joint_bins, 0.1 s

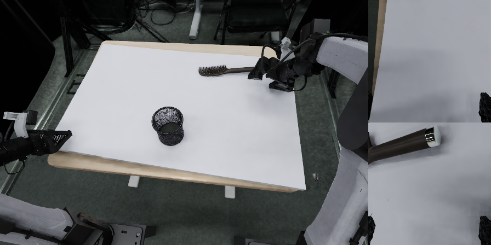R joints -5 131 101 -40 -28 5, 517 -191 44, 34 44 -83, 1 -88 -47, 92. L joints 63 115 60 -33 52 59, 268 461 23, 71 -35 -61, -13 -92 37, 94. Camera 57 0 563, 47 10 -88, 11 -99 -5

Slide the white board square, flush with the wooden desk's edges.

127 130 130 126 128 127 249 128 127 127 129 128 127 255
